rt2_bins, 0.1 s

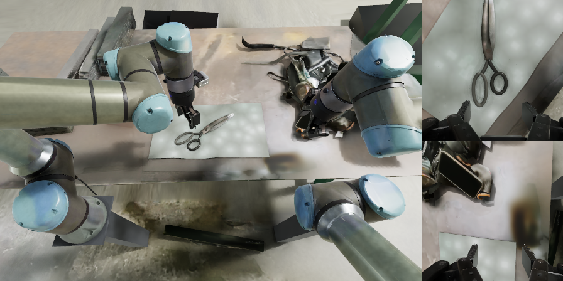R 226 -294 231, 26 -1 -97, -97 1 -26, 60. L 292 81 174, 0 0 -100, -81 -58 0, 70. Camera -139 6 745, 52 -1 -86, -3 -100 0

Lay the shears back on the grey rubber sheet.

0 128 128 128 128 128 128 81 128 127 127 128 128 128 52
